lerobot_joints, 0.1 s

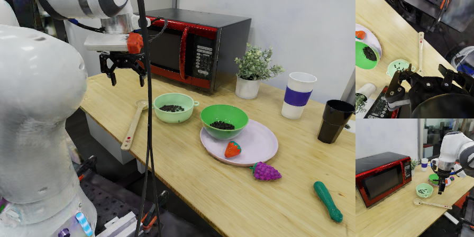R joints 8 -13 12 -157 1 148 -5, 380 130 169, 4 -1 -100, -38 92 -2, 88. Camera -123 -342 489, 72 42 -55, 50 -87 0
{"j1.pos": 8.0, "j2.pos": -12.9, "j3.pos": 11.9, "j4.pos": -157.3, "j5.pos": 0.9, "j6.pos": 148.3, "j7.pos": -5.2, "grip.pos": 100}

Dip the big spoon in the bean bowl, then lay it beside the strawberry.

{"j1.pos": 8.4, "j2.pos": -10.1, "j3.pos": 11.2, "j4.pos": -157.8, "j5.pos": 2.2, "j6.pos": 153.3, "j7.pos": -8.1, "grip.pos": 100}
